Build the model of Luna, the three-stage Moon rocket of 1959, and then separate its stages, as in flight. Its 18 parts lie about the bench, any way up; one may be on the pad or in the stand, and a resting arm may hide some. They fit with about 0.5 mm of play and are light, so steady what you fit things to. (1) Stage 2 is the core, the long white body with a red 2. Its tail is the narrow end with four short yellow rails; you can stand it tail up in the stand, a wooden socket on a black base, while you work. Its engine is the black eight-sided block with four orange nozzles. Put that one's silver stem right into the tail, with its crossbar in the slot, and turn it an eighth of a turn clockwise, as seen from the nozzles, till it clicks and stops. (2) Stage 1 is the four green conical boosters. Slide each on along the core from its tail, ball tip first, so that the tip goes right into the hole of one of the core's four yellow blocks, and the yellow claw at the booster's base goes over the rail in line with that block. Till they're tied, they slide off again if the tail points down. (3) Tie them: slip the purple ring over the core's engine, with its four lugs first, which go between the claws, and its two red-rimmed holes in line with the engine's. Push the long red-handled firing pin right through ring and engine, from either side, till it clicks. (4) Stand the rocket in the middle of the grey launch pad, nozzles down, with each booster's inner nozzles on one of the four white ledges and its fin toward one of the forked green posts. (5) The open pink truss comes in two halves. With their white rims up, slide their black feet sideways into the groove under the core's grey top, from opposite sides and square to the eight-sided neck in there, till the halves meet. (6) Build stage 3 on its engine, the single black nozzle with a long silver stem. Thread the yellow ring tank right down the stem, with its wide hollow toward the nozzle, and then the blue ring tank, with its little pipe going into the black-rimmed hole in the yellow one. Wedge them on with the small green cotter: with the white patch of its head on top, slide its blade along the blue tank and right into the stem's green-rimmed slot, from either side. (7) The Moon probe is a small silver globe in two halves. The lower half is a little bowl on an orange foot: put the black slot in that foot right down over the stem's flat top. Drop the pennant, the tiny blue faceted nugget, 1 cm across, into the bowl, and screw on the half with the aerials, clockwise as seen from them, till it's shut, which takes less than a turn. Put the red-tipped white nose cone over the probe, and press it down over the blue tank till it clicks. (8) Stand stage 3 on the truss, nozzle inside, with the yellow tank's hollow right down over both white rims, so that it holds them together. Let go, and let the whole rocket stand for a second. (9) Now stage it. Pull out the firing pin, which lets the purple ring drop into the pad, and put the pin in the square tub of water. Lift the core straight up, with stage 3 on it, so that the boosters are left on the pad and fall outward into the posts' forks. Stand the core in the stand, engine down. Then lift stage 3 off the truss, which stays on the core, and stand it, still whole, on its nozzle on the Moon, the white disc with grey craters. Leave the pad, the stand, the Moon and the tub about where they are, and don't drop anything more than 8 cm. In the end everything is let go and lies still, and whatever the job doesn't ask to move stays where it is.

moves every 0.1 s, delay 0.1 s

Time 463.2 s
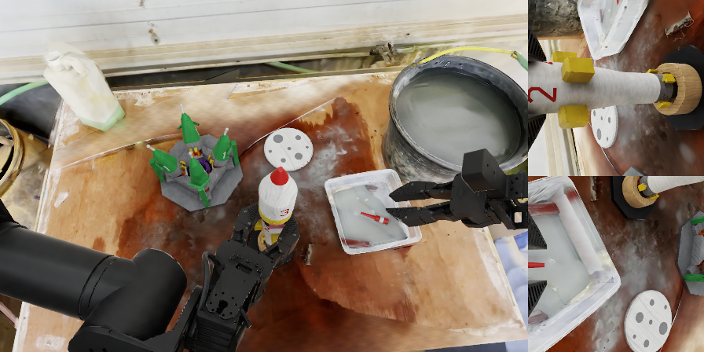C564 R563666315439576523534499594028e633578226 L504646303537553576410500544046e400599270

L500501500500501500518
L500501500500501500516
L499501500499500500507
hold
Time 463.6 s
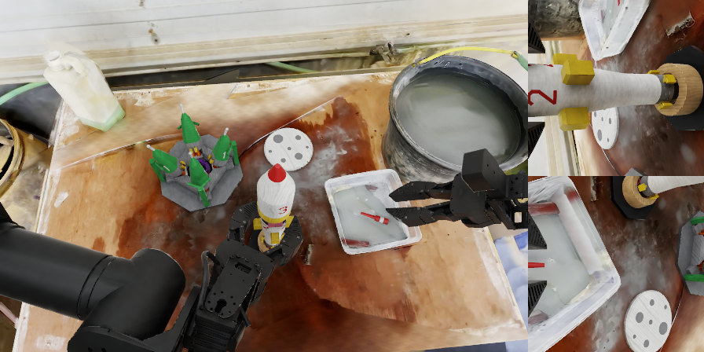C564 R563666315439576523534499594028e633578226 L504646303538553576410500544061e400598269

hold
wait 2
L496489493
L492477486
L492470483
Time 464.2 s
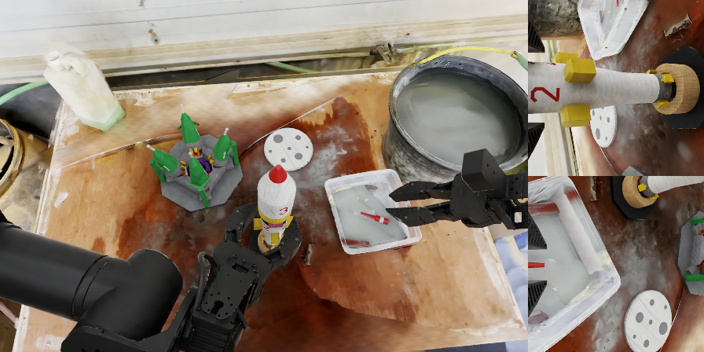C564 R563666315439576523534499594028e633578226 L503643302537554575410501544062e399597269

L493470483
L493470483
L493469484
L492469484
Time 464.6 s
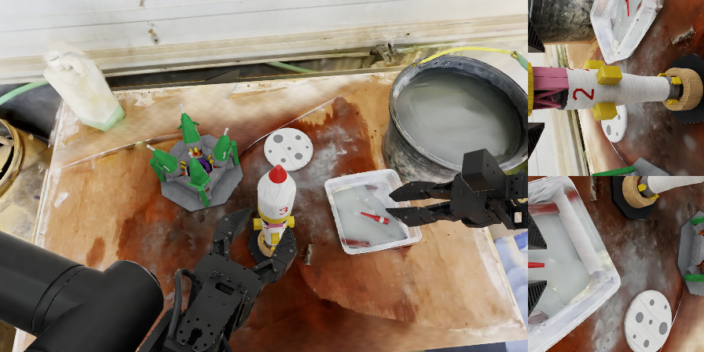C564 R563666315439576523534499594028e633578226 L500632294537554575410500544062e397591269

L496481491e498482500
L500492497e500489501
L500500499
hold
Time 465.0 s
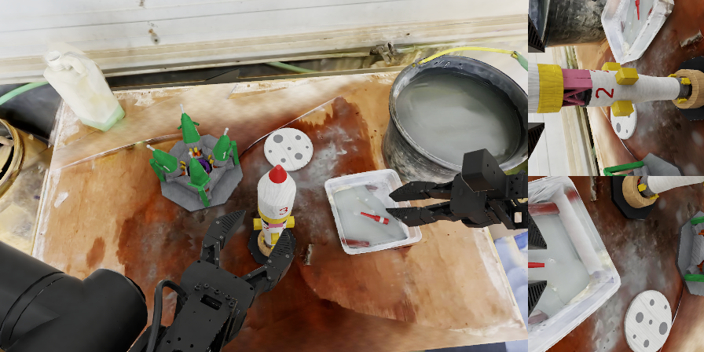C564 R563666315439576523534499594028e633578226 L498626292537553576410500544062e395585268

hold
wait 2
L486502501500500500471
L471503503500500500471
L468503504501499501478
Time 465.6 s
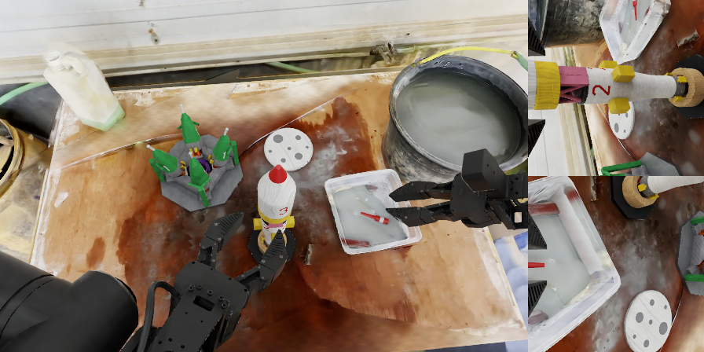C564 R563666315439576523534499594028e633578226 L495626291538553575411501545049e391585264

L469502508501499501491
L467503512
L470502513
L477505520503495499500
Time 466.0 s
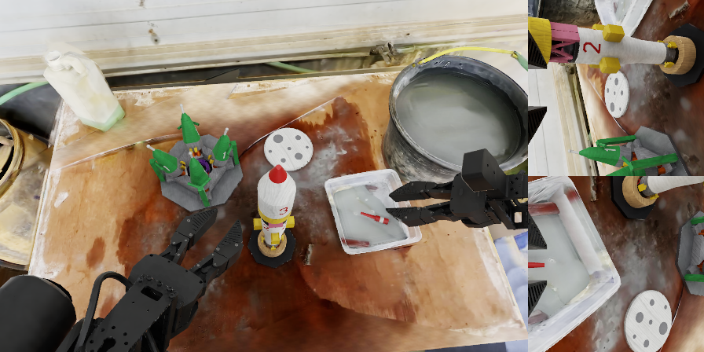C564 R563666315439576523534499594028e633578226 L482628294538553576410500545034e377585248

L481509528505492498500
L483516526503491499500
L485518526504490499500
L487518529505489499500
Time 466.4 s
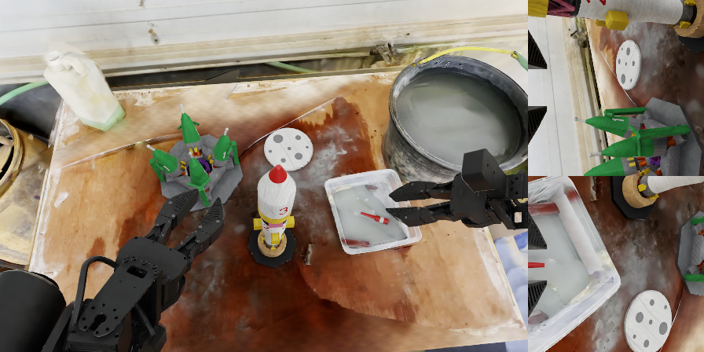C564 R563666315439576523534499594028e633578226 L475630305531546583406499535034e374588243

L487521529505489498500
L492514517503494499500
L491516516502494500500
L489514526505491499500
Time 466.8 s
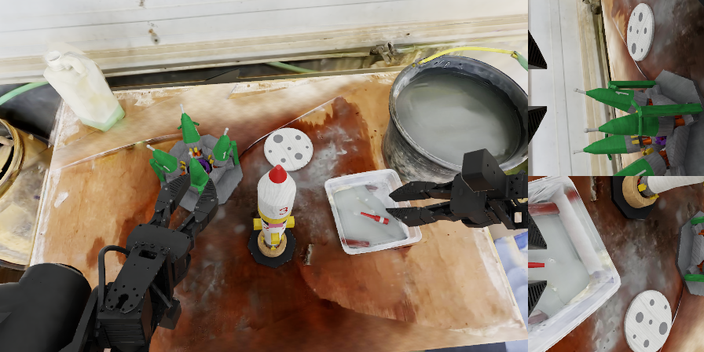C564 R563666315439576523534499594028e633578226 L470635315521539590403498523034e376594245

L487519527504489499500
L492514517502493499500
L494511514502495499500
L493509515503495499500
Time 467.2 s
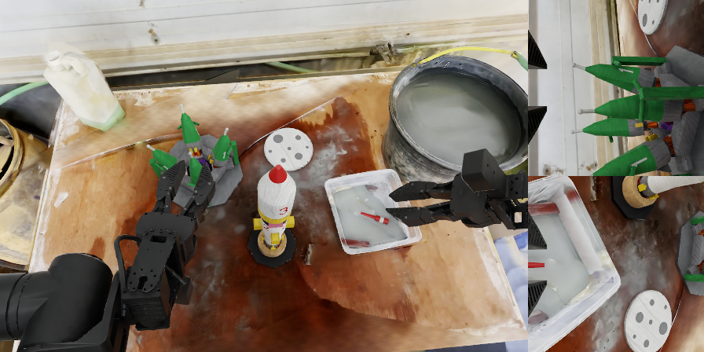C564 R563666315439576523534499594028e633578226 L466640324511533594401499512034e379599249

L493511514503495500500
L494509511502495500500
L495508508501496500500
L496505507501497500500
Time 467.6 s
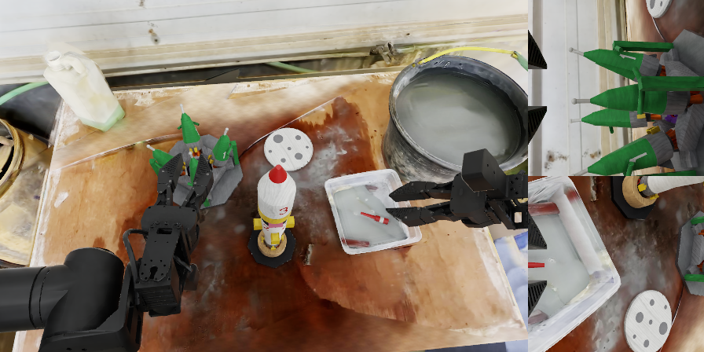C564 R563666315439576523534499594028e633578226 L464642329506528596400499506034e382602251

L496505506501497500500
L496504506
L496505506501498500500
L497505506501497500500
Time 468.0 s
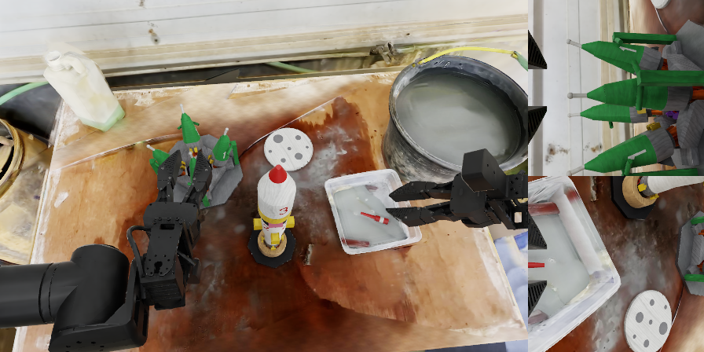C564 R563666315439576523534499594028e633578226 L463643331503527596400500503034e383604252

L498505503
L499502501
hold
hold
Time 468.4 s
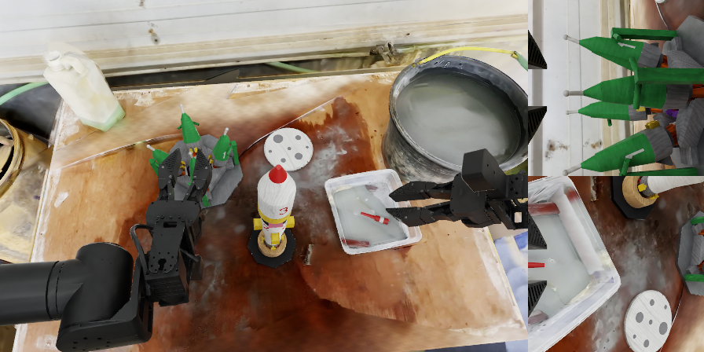C564 R563666315439576523534499594028e633578226 L462644332501526596400500501034e384605253

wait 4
L497505506501497500500
L496510511501495500500
L496512511500494500500
L497506507500496500500
L500505505
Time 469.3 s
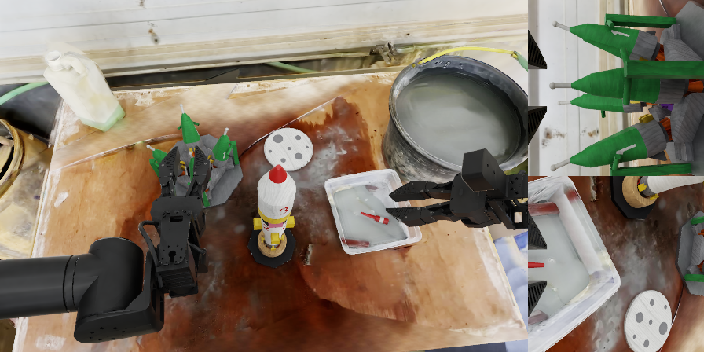C564 R563666315439576523534499594028e633578226 L461648336494525597400500494034e387607255

L500506505
L501506505
L500505505
L501505505
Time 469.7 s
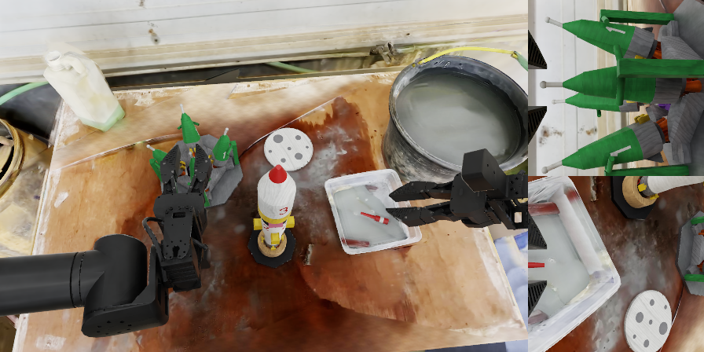C564 R563666315439576523534499594028e633578226 L460650338493525597400500493034e388608256

L500505504
L501504503
L501504503
L501503501499500500467
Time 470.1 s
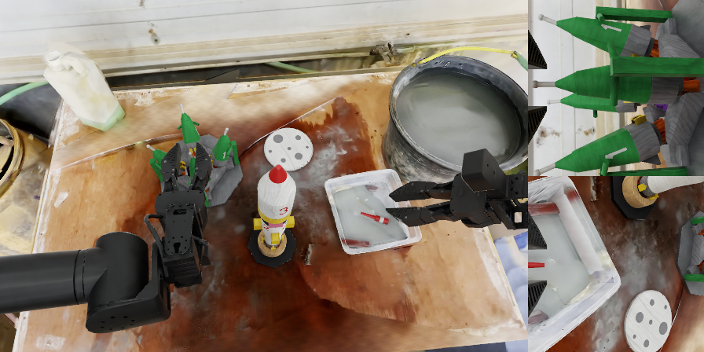C564 R563666315439576523534499594028e633578226 L460651340493525597400500493034e388609256

L500501500499500500467
L501500500500500500476
L501499500500501500495
L501499500500501500495
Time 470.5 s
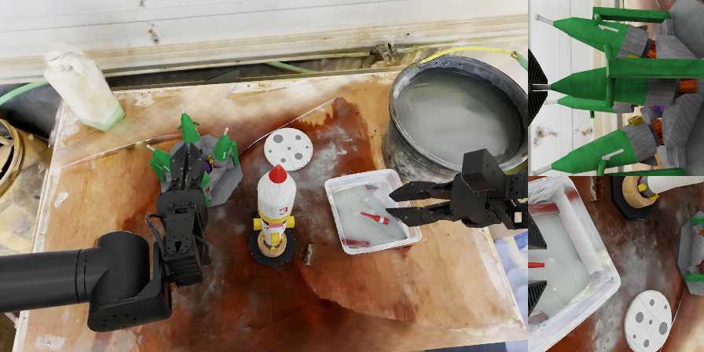C564 R563666315439576523534499594028e633578226 L461652340493526596400500493007e388609256

L499500500500500500495
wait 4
L500495500
L500491500
L500489500
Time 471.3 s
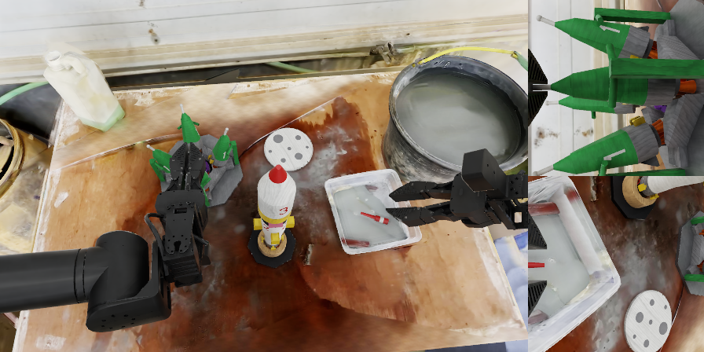C564 R563666315439576523534499594028e633578226 L461651340494526596400500493007e388608256

L500489500
L500493500
L500497500
hold
